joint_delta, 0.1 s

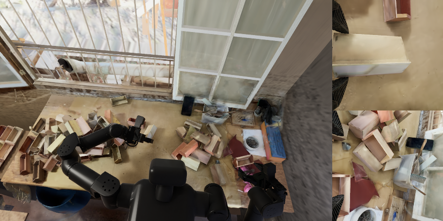R joints 23 -24 -72 -151 4 75 96, 263 -448 188, 75 30 -59, 36 -93 -2, 95. L joints -81 66 -84 -118 131 43 47, 434 153 40, 36 -29 -89, -32 -93 17, 74. Camera -161 -2 1272, 57 3 -82, 9 -100 3

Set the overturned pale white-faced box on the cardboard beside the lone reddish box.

L522499488502478480492459
